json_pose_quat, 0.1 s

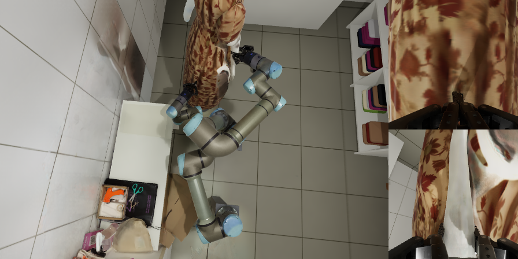R 78 -736 391, 60 -64 -48, 69 72 -10, 37. L 300 -638 108, -44 -87 -22, 89 -46 0, 0. Camera 250 -13 1454, 2 -20 -98, -100 -10 0
{"right": {"position": [0.078, -0.736, 0.391], "rotation": [0.457, 0.299, 0.806, -0.228], "gripper": 0.037}, "left": {"position": [0.300, -0.638, 0.108], "rotation": [0.325, 0.667, 0.408, -0.532], "gripper": 0.000}}

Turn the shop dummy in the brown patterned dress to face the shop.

{"right": {"position": [0.096, -0.743, 0.392], "rotation": [0.458, 0.299, 0.806, -0.228], "gripper": 0.000}, "left": {"position": [0.312, -0.644, 0.108], "rotation": [0.327, 0.665, 0.411, -0.531]}}
